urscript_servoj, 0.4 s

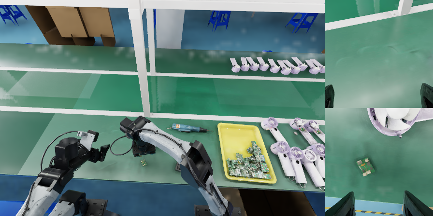R joints 56 127 117 -83 0 44, 234 38 99, -2 -4 -100, 21 -98 3, 51. L joints -7 36 29 -29 7 5, 248 260 156, 79 -21 -58, -26 -97 0, 92. Camera -57 -54 832, 63 2 -78, 5 -100 1
servoj([0.9825, 2.2158, 2.0454, -1.4433, 0.0022, 0.7688]) # right
rq_move(123) # right
servoj([-0.1202, 0.6226, 0.5049, -0.5072, 0.1177, 0.0801]) # left
rq_move(17) # left

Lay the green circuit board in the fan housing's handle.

servoj([1.0229, 2.2080, 1.9598, -1.3330, -0.0027, 0.4545]) # right
rq_move(126) # right
rq_move(15) # left
